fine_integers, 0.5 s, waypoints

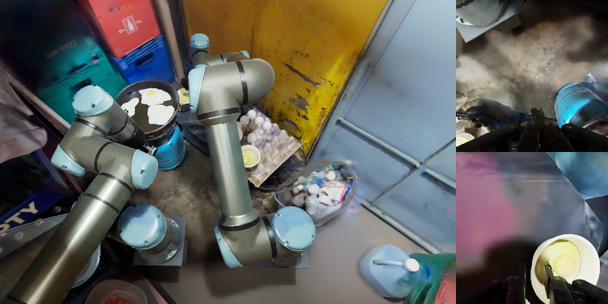R 716 158 228, -2 20 -98, -6 98 20, 24. L 241 233 477, 11 -13 -99, 46 89 -7, 0. Camera -165 -46 1232, 48 3 -88, 2 -100 -2
71579,15803,22837,959,-31130,-3219,2403,24140,23322,47717,7046,29186,-1544,0

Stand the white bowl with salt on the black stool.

67028,3380,28240,5024,-31263,-2420,1654,24140,23327,47720,7054,29186,-1531,2
